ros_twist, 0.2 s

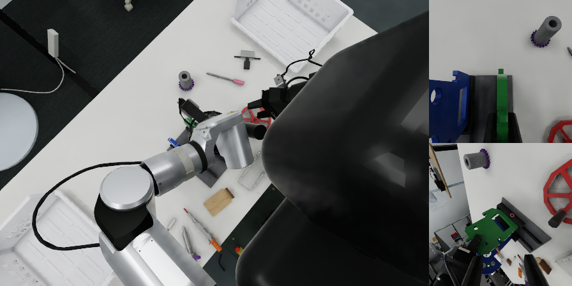R 236 -184 189, 58 53 -62, -63 -19 -75, 51. L 333 -31 168, 49 1 -87, 3 -100 1, 10. Camera 170 86 932, 13 -14 -98, -75 -66 0

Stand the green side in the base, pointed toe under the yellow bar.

right_twist: {linear: {x: 0.000, y: 0.000, z: 0.000}, angular: {x: 0.00, y: 0.00, z: 0.00}}
right_gripper: {position: 0.051}
left_twist: {linear: {x: -0.010, y: -0.004, z: -0.004}, angular: {x: 0.01, y: -0.05, z: -0.01}}
left_gripper: {position: 0.000}
